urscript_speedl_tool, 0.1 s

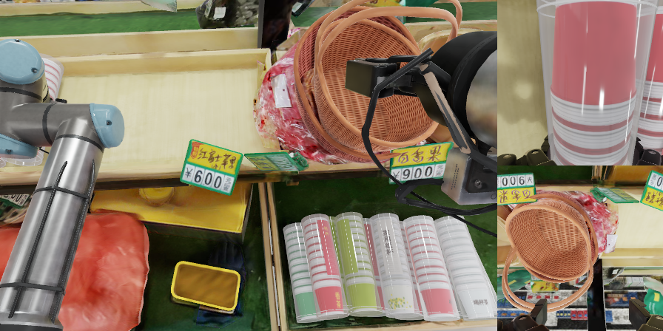R 168 239 311, -5 53 85, -100 0 -6, 88. L -530 584 594, -47 77 42, -88 -46 -13, 76. Camera 1046, 0 81 59, 100 0 0

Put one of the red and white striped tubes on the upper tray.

speedl(in_tool([0.000, 0.000, 0.000, 0.00, 0.00, 0.00]), a=5) # right
rq_move(0) # right
speedl(in_tool([0.000, 0.000, 0.000, 0.00, 0.00, 0.00]), a=5) # left
rq_move(0) # left
